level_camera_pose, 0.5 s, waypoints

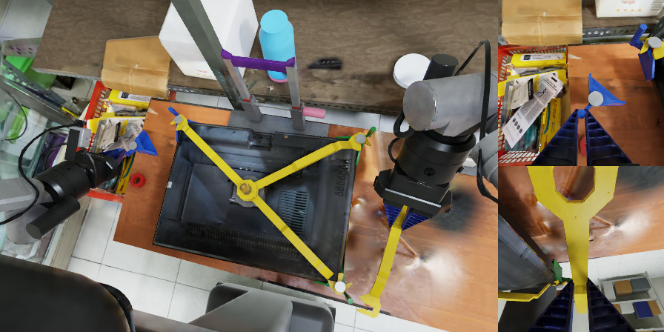R 151 701 56, -14 88 -44, 93 -3 -36, 18. L -488 749 258, 19 72 66, 96 0 -27, 11. Camera 854, -19 95 25, 98 20 0
R538675264486588456593497464018 L378687315519572566596500473011

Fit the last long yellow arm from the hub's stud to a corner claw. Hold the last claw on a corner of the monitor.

R492668267483594469579494439000 L374685266519574564596500472000
